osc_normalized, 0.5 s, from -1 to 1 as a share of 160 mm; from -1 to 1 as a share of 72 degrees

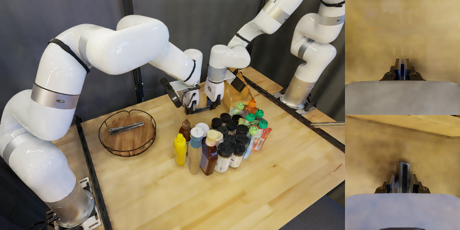R 178 -147 17, 0 0 -100, -99 14 0, 25. L 192 -21 24, 0 0 -100, 99 -15 0, 6. Camera -389 396 690, 62 -35 -70, -49 -87 0

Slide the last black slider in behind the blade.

[0.000, 0.000, 0.000, 0.000, 0.000, 0.000, 1.00, -0.008, -0.053, -0.002, 0.000, 0.000, 0.000, 0.98]
